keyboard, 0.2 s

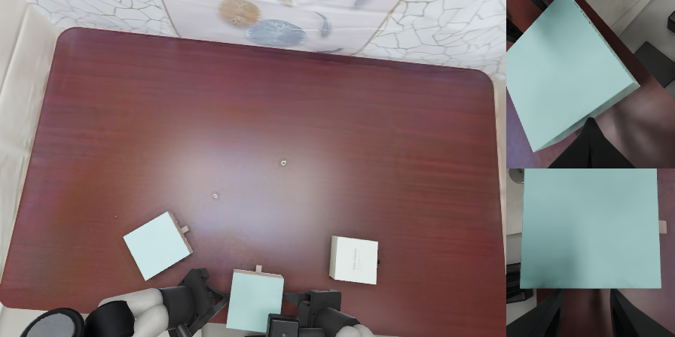R 85 540 -158, -52 85 7, 13 0 99, 36. L -30 539 -142, 65 76 -9, -59 42 -69, 0. Camera 590, 4 98 18, 100 -4 0

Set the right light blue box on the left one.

R> a7 r9 w4 L> a6 r9 w4 k1 e1 j1
